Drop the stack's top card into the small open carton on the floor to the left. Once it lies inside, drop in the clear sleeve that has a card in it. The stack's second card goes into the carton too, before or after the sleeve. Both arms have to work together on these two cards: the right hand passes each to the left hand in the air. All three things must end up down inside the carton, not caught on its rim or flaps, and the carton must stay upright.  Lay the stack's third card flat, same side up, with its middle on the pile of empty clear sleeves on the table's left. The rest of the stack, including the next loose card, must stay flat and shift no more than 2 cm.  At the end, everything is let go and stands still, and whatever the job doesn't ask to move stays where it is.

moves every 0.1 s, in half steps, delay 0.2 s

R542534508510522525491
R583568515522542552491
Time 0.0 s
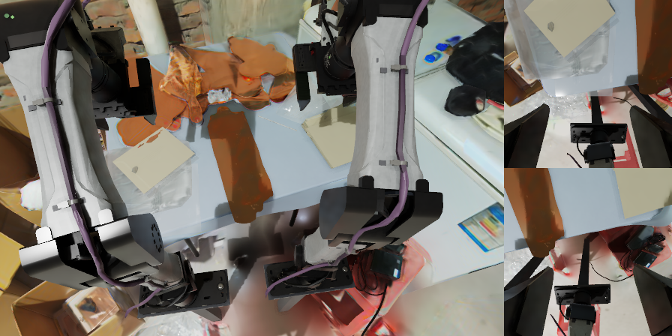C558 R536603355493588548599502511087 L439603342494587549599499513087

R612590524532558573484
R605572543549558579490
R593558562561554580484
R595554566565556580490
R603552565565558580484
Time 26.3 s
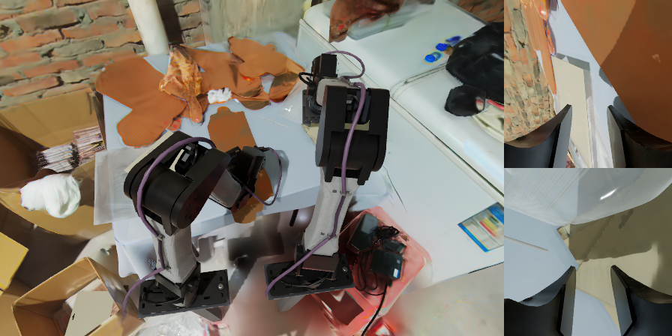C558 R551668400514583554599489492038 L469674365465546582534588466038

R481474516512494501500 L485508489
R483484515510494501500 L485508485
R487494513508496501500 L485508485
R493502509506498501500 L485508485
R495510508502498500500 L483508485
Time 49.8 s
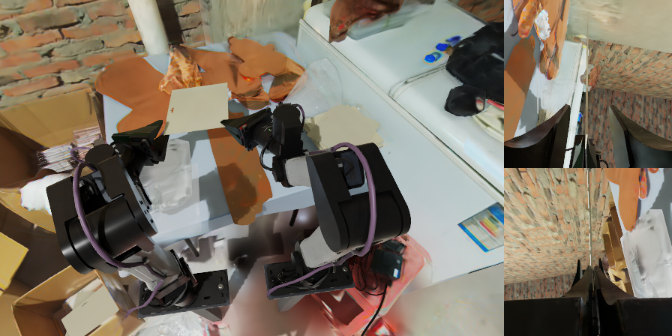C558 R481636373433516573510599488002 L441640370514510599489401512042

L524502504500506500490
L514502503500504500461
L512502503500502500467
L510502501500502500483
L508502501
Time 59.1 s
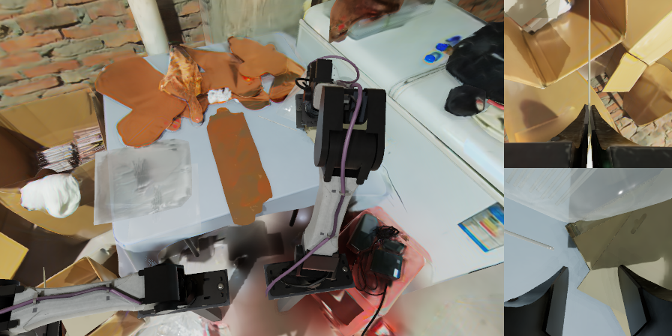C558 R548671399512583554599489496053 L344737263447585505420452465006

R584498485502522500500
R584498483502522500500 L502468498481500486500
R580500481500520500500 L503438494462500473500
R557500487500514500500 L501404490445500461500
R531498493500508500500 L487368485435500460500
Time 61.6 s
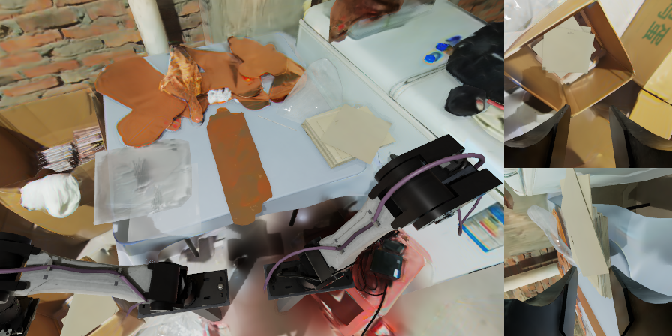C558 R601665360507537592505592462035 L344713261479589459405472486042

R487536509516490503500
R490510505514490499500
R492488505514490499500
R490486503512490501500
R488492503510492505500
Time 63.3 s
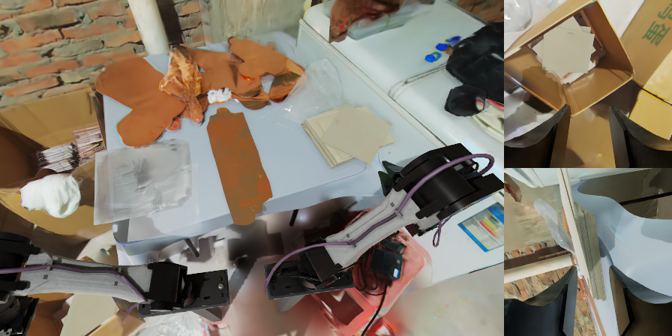C558 R598673361500527596499596473035 L344713261479589459405472486042

R455504536500484500500
R455504532500484500500
R468502523500490500500
R479500516500492498500
R491496509500496498466
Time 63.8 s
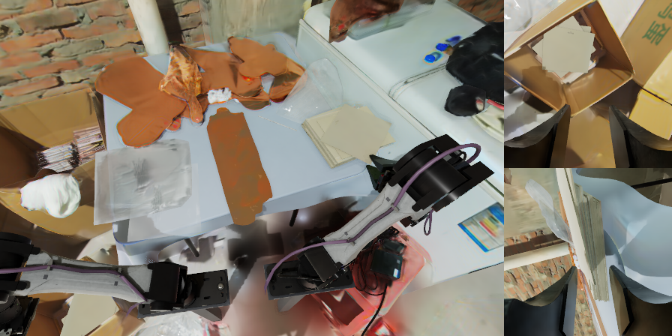C558 R590674368490527596501596473035 L344713261479589460405472486042

R496494506500498498466
R496482506506498501483
R496476504510500501495
R498464504516500501495
R498460502518502502500
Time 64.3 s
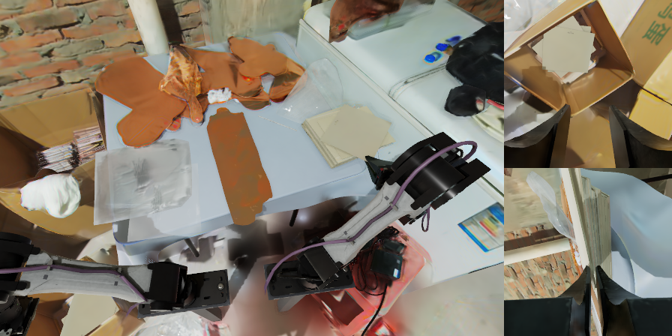C558 R588671369487523596502597477005 L344713261479589460405472486042

R491444485516504503500
R486430471514504505500
R460422472512498505500
R443408481514492499500
R401416512512482495500
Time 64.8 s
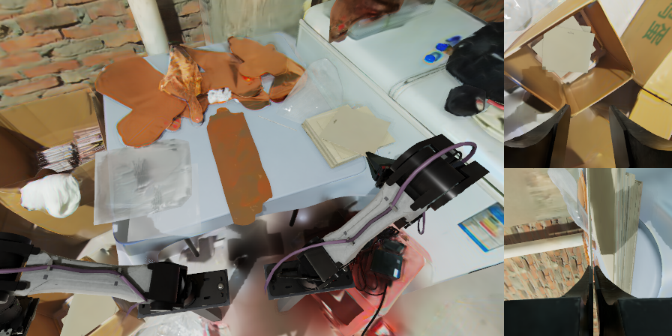C558 R586665367486515598498599485002 L344713261479589460405472486042

R365432533508476495500
R337444550504470494500
R341450553504474494500
R357456548503482494500
R362462544502484496500
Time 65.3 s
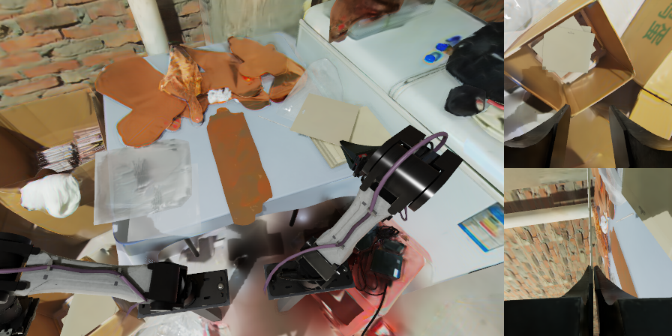C558 R560652370467510594500599489002 L344713261479589460405472486042

R365470533500486496500
R363476524500486496500
R365484506498484496500
R366492497496484498500
R365500480496482498500
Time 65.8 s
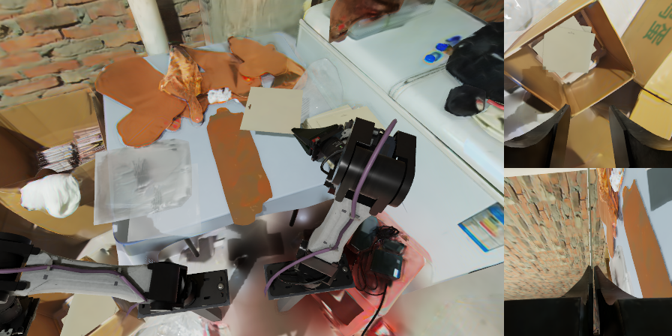C558 R526647376444510582505600492002 L344713261480589460405472486042

R366506470494480496500
R365510456497478494500
R366510448499478494500
R365516440499478494500
R365518440501478492500
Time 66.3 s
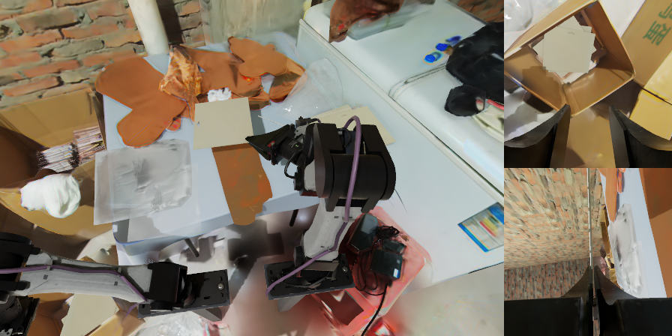C558 R494649368425513564509599490002 L344713261480589460405472486042

R364518442503478494500
R366522446503478494500
R369522455503480494500
R369512465508482497500
R395522483510494501500
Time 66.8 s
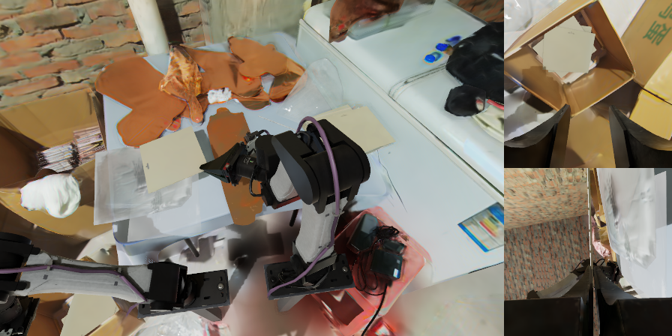C558 R463656349410520539517598488002 L344713261480589460405472486042

R422540491510502503500
R461528511510512503500
R480494524513514507500
R489474531513514507500
R491476531512514505500
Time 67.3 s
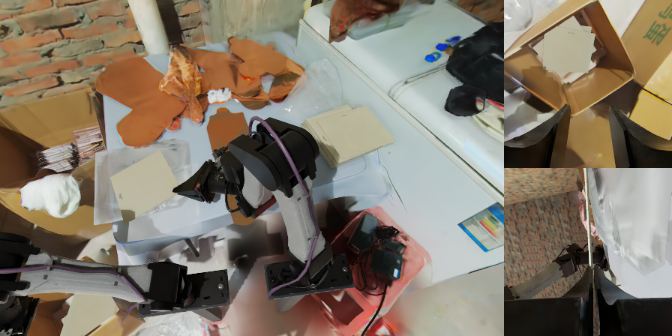C558 R446666339406523526521597489002 L344713261480589460405472486042

R492480527510512505500
R492478527510512505500
R492480523510510505500
R495484514506506503500
R497490508
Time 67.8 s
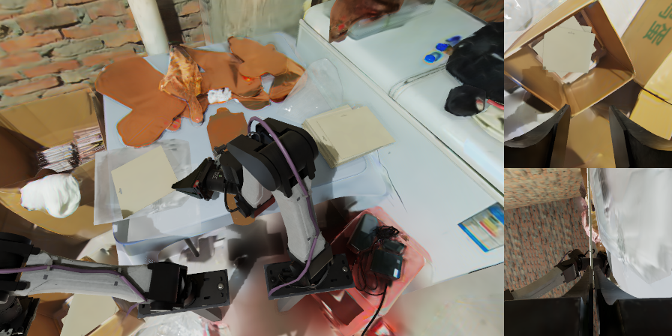C558 R446665342407521531519598491002 L344713261480589460405472486042

R498492502
R498492500
R498494498
R500494498
R500494500
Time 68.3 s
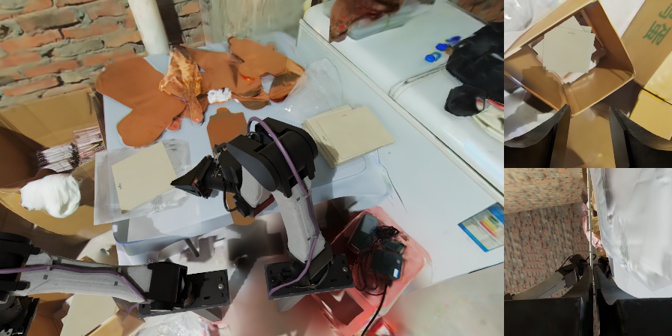C558 R445664343408520533519598492002 L344713261480589460405472486042

R500494500
R500496498
hold
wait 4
R500518500497500494514
R500532498495500486507
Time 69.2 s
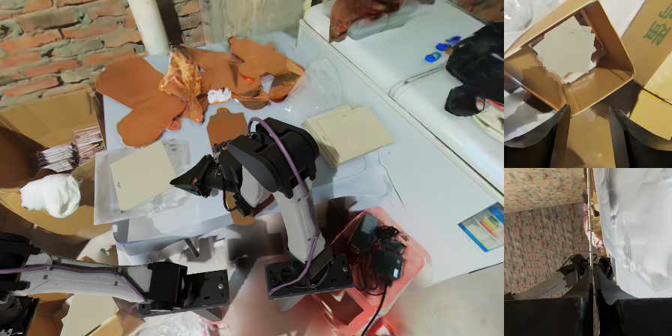C558 R445663343408519534518598493002 L344713261480589460405472486042

R500540498492500477517
R500546498489500469510
R508544495491500469519
R519546492491500469511
R542546483492500475507
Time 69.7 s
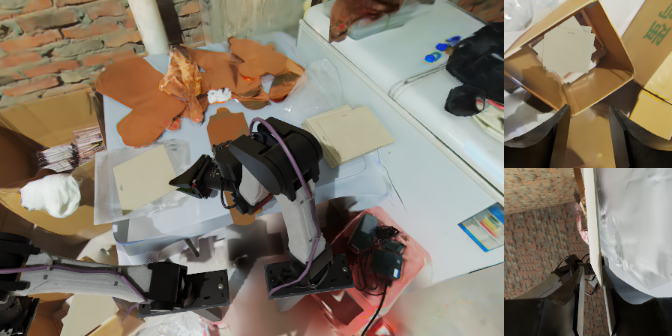C558 R445665343410528532526596489023 L344713261480589460405472486042

R558540477494500479500
R571526470495500486500
R579516471495500488500
R565476471495496492509
R553442470495492494508
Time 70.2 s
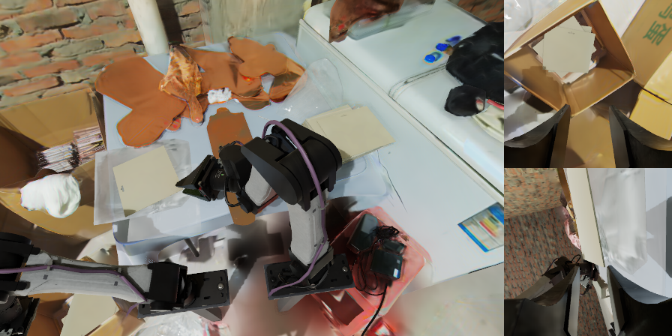C558 R453667342413536535534593487030 L344713261480589460405472486042

R545420468493490493512
R545424466487490489508
R533474469481492486505
R520512476479492486500
R512546477477492486500
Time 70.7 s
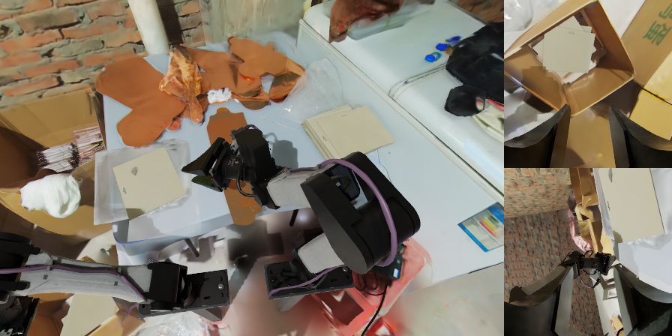C558 R460646341412530537530595494044 L344713261480589460405472486042

R510544483481494488500
R507534489487494491500
R505528490491494493500
R505522492492494495500
R502512496496496498500
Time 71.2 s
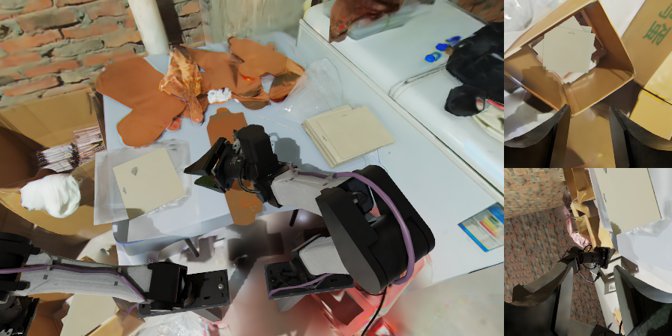C558 R462647339413537534535593488044 L344713261480589460405472486042

R500504498
hold
hold
hold
R539492541510508483500
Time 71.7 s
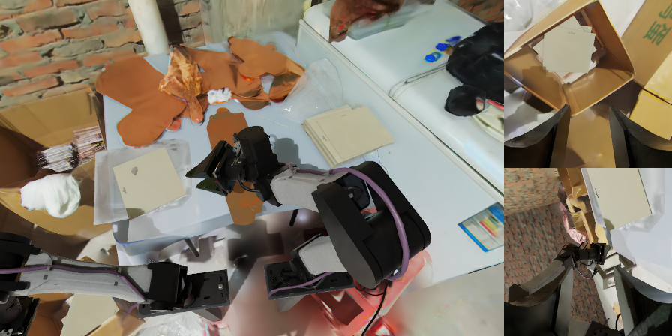C558 R462650338413539531537592486044 L344713261480589460405472486042

R579486583517516467500
R611480614524520454494
R623482609527518446494
R628496595523516440492
R633512592520520435500
R639526590516520431494
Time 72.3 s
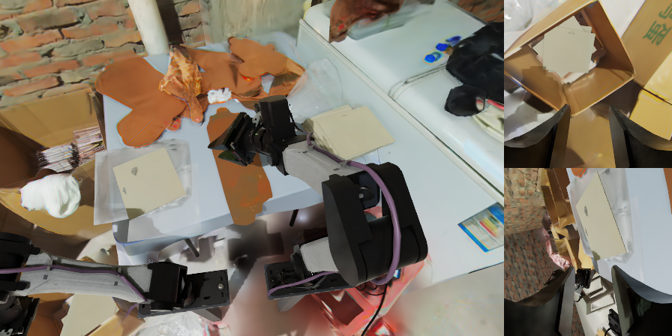C558 R480642361428549549554584495038 L344713261480589460405472486042

R645532587512520431500
R654532581510518431493
R658530578510518431495
R663532570506516428493
R667534563504514428500
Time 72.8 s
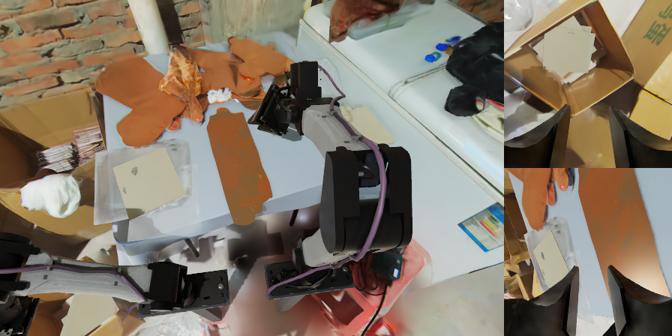C558 R504642379453562563577563495030 L344713261480589460405472486042

R674536555500514428493
R678538549498514428500
R681538546496512427493
R683536544496512427500
R677536541494512431494
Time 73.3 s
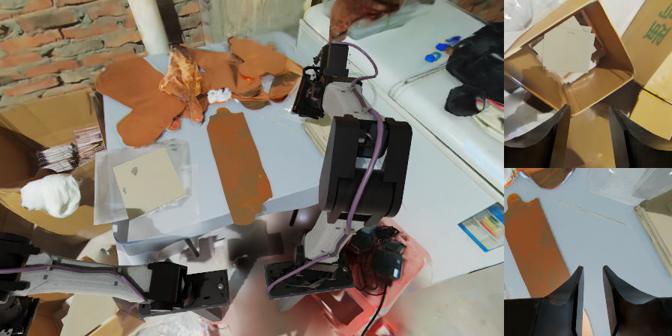C558 R535647393484571568595530491020 L344713261480589460405472486042

R669532541496512433500
R626538533494508449500
R588544526493506463500
R551552514490504477500
R533558511489504485500
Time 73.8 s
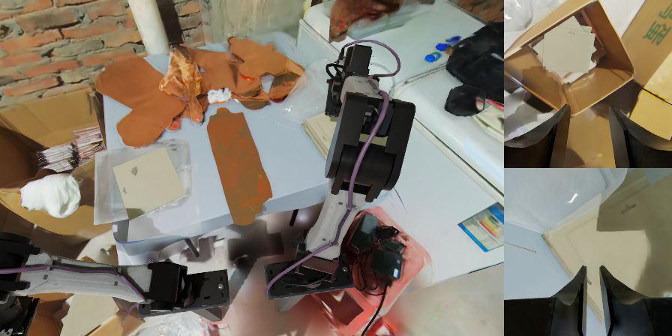C558 R562657399511576564599498486014 L344713261480589460405472486042

R526556506489506489500
R522550506491506491500
R522536506495506492500
R520526506497506492500
R519520508497506492500
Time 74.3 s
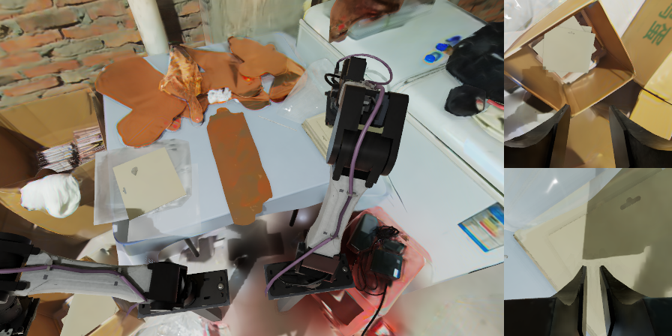C558 R565669399512582556599493488014 L344713261480589460405472486042

R520522506497506492500
R520516506499506492500
R518514502499508492500
R518514502499508492500
R518514502499506492500
